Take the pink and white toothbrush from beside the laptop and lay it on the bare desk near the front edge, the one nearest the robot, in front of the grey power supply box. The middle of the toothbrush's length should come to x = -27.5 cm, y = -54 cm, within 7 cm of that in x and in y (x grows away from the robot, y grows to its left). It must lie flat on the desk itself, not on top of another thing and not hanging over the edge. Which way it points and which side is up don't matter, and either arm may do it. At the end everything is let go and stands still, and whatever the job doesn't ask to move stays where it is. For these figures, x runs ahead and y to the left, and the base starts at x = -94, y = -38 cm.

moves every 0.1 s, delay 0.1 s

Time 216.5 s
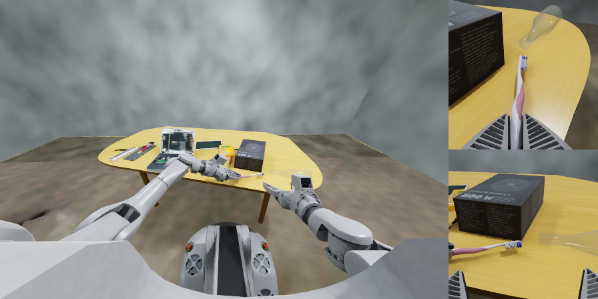C531 R565612355501544590600495501119e556589200 L524636395581555520524499403012e424579292 E500530

L505504501
L505504501501501499490
L505505501
L505505501
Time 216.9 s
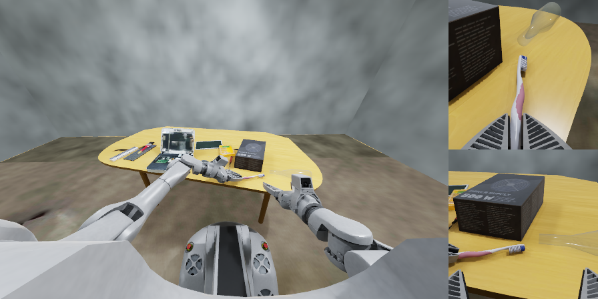C531 R565612355501544590600495501119e556589200 L526639395582554519523500403011e426579293 E500530

L505504501
L503502501
hold
hold
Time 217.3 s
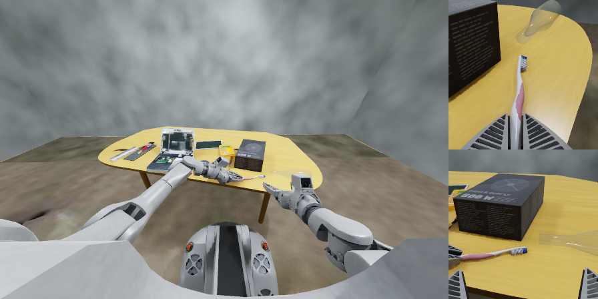C531 R565612355501544590600495501119e556589200 L527641395582554519523500403011e427579294 E500530

hold
hold
L500499501500501500527
L500499501500501500527
L500499500500500500522
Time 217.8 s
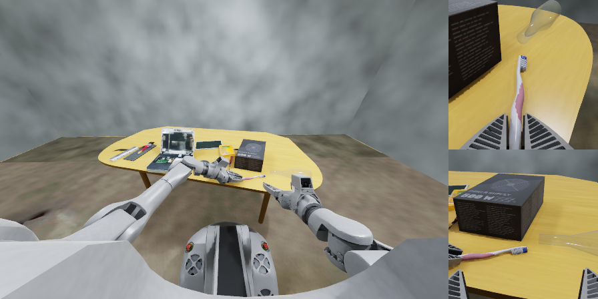C531 R565612355501544590600495501119e556589200 L527640396582554519523500403024e427579294 E500530

hold
hold
hold
hold
